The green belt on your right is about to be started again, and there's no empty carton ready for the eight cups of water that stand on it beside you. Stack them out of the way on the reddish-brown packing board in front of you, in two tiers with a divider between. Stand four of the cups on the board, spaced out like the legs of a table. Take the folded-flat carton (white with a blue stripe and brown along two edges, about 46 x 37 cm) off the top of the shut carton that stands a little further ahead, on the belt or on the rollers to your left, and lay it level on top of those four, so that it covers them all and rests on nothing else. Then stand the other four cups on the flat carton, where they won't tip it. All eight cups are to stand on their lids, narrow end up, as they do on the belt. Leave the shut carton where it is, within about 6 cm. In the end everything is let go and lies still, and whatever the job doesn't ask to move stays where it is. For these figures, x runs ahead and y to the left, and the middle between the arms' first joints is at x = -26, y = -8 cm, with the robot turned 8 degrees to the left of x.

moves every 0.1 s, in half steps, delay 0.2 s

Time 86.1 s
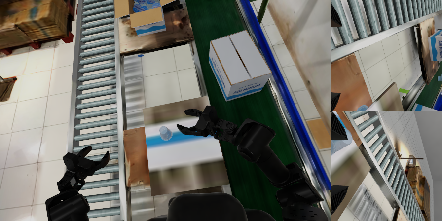C567 R484701320416535541549518585072e585701234 L384713292524556579596499471095e408693172

R688584510506520503500e533496383
R694592479505514493500e533484383
R692594448504508484500e533474387
R683590423505502476500e532464393
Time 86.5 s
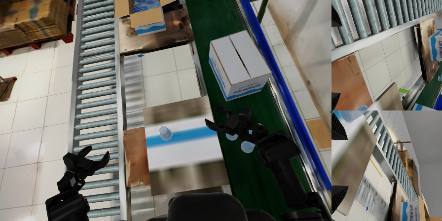C567 R519714325420527553559519579072e591702211 L384713292524556579596499471095e408693172

R670586403500498472500e529458403
R649574392496492471500e525454415
R627560393496490471500e523456430
R603548404493490475500e517460444
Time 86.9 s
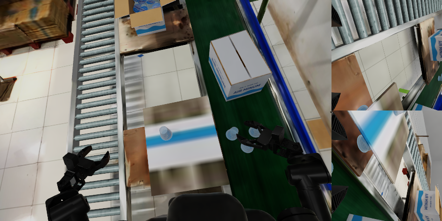C567 R554731309425539553560507580072e597695191 L384713292524556579596499471095e408693172

R574534425492490481500e513470461
R544518455495494489500e507480477
R516508482e503492490
R503502494
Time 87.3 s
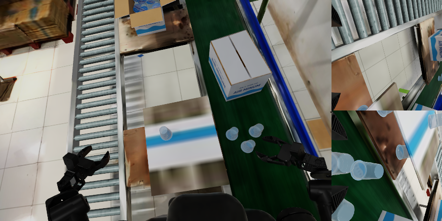C567 R573739292428552546554501584072e601688181 L384713292524556579596499471095e408693172

hold
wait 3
R489522511e493510509
R459566533502502500500e481534534
R429596549e471548555
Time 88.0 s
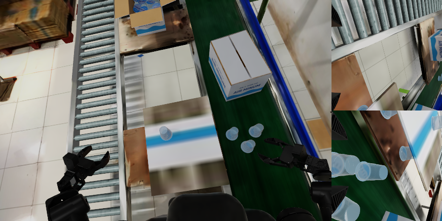C567 R574741290428553545554501584072e601688181 L384713292524556579596499471095e408693172

R429580537498498502500e475540549
R463534519e488518527
R491504507
R500502502
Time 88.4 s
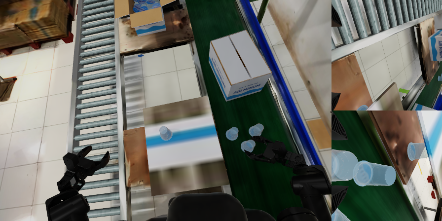C567 R563756297429554545553500585072e597694188 L384713292524556579596499471095e408693172

hold
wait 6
R500500500500500500460
R500500500500500500460
R500500500500500500460
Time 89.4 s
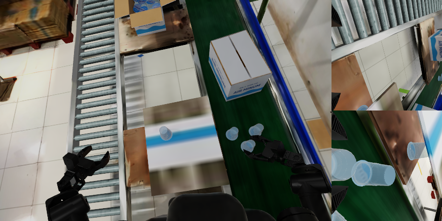C567 R563756298429553545554500584068e597695189 L384713292524556579596499471095e408693172

R500500500500500500474
R500500500500500500474
R500500500500500500474
hold
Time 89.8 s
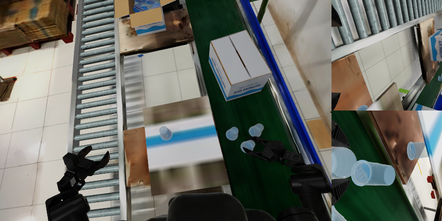C567 R563756298429553545554500584051e597695189 L384713292524556579596499471095e408693172

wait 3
R499490504e500500498
R498460516502502502490e502498500
R494420529e508496501
R488386533503500504490e512494504
R479366525503498506490e514492504
R470360512503494504490e514492504
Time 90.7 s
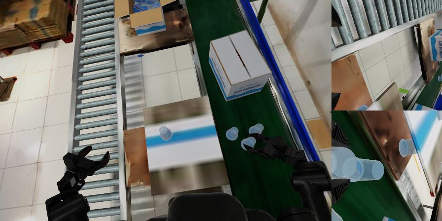C567 R562746301429553546555502583051e597694189 L384713292524556579596499471095e408693172

R464368495502492502490e514492504
R464384485502492502490e512492504
R468408482502494500490e510494501
R478444485e506496501
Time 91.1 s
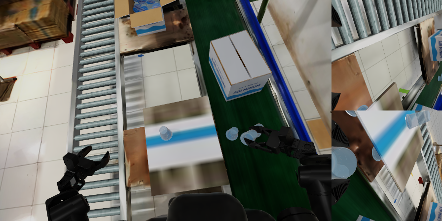C567 R556721302425551543553505585051e600693190 L384713292524556579596499471095e408693172

R489474493e504498501
R496492498
hold
hold
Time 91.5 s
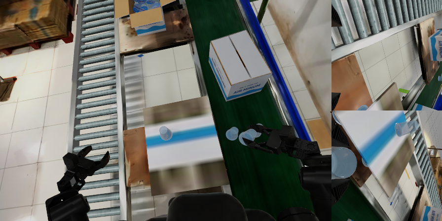C567 R553712300425551542551504586051e601692190 L384713292524556579596499471095e408693172

hold
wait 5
R494502499500498502490e499502504
R477506503499496504490e496508512
R453512508497492506490e489516523
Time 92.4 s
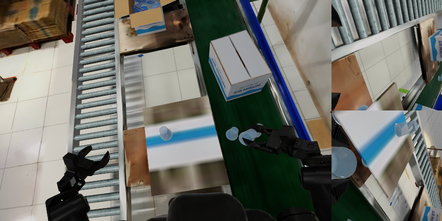C567 R552711300425550542551504586051e601693190 L384713292524556579596499471095e408693172

R426512511497490508490e481524536
R402512509497486510490e474530543
R382512507497482510490e469532552
R365508503497480510490e464532560
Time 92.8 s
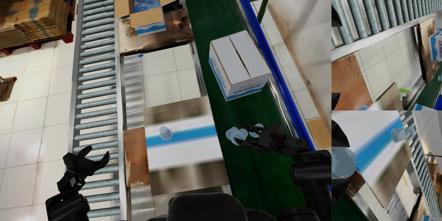C567 R541714301420548537545508589051e598696195 L384713292524556579596499471095e408693172

R351502495499476508490e459530565
R343498486501472506490e459528571
R340494475501470504490e456522575
R345494464502468500490e456518577
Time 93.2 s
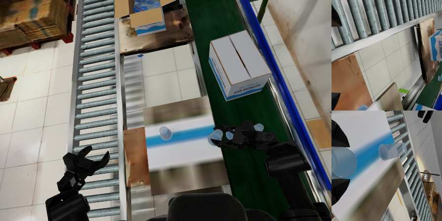C567 R514715301413544523531511594051e591702207 L384713292524556579596499471095e408693172

R353492455504468497490e456512575
R366494448507468493490e459506571
R380496444509470491490e461502566
R400500445509474491490e466498558
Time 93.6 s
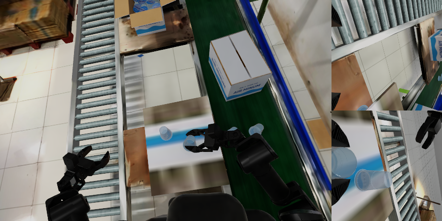C567 R483715293411545505510509599051e583705222 L384713292524556579596499471095e408693172

R420504447509476491490e472496549
R439506456509480491490e476494541
R456504468507486493490e482494530
R474502483504492497490e489496519
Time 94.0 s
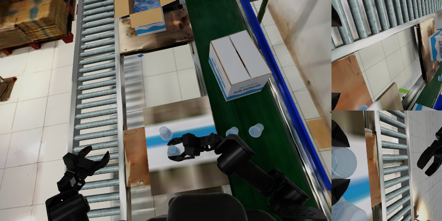C567 R465716282414551492492503600051e576705233 L384713292524556579596499471095e408693172

R489500494e495498507
hold
hold
hold
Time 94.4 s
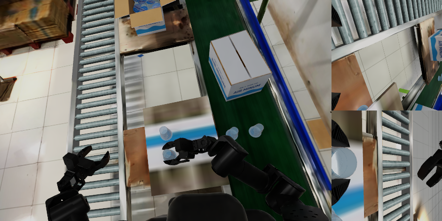C567 R460716279416553489487501599051e575704236 L384713292524556579596499471095e408693172

hold
R498510500
R500524500
R502532498
R502526498
R500514498
